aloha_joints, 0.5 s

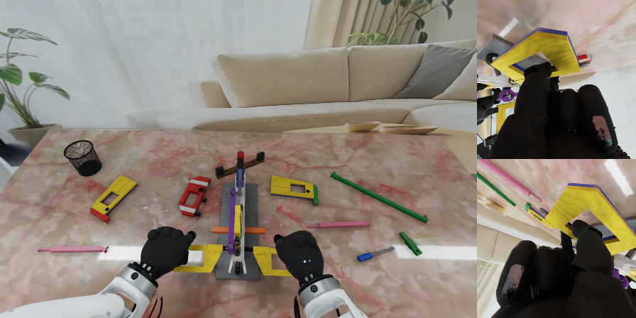R joints -114 -62 65 -109 -103 15 -3, 365 -139 71, 34 30 -89, -93 1 -36, 11, tips 7 -145 184, 14 -154 178, -26 -133 97, -14 -131 88, 7 -125 77. L joints 62 -35 -1 -104 36 35 35, 374 105 73, 32 -36 -88, 93 -3 36, 12, tips -34 139 189, -30 144 180, -41 124 94, -31 126 85, -12 122 85. Camera 96 -12 689, 68 -1 -73, 0 -100 1
[1.084, -0.614, -0.022, -1.820, 0.635, 0.615, 0.608, 0.13, -0.034, 0.139, 0.189, -0.030, 0.144, 0.180, -0.041, 0.124, 0.094, -0.031, 0.126, 0.085, -0.012, 0.122, 0.085, -1.985, -1.089, 1.134, -1.898, -1.796, 0.270, -0.050, 0.12, 0.007, -0.145, 0.184, 0.014, -0.154, 0.178, -0.026, -0.133, 0.097, -0.014, -0.131, 0.088, 0.007, -0.125, 0.077]

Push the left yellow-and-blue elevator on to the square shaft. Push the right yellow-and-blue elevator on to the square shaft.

[1.084, -0.631, -0.019, -1.821, 0.640, 0.629, 0.599, 0.00, -0.035, 0.139, 0.189, -0.031, 0.145, 0.181, -0.041, 0.124, 0.094, -0.031, 0.126, 0.085, -0.012, 0.123, 0.085, -1.980, -1.089, 1.131, -1.893, -1.795, 0.269, -0.053, 0.00, 0.007, -0.145, 0.184, 0.014, -0.154, 0.178, -0.026, -0.133, 0.097, -0.014, -0.131, 0.088, 0.007, -0.125, 0.077]
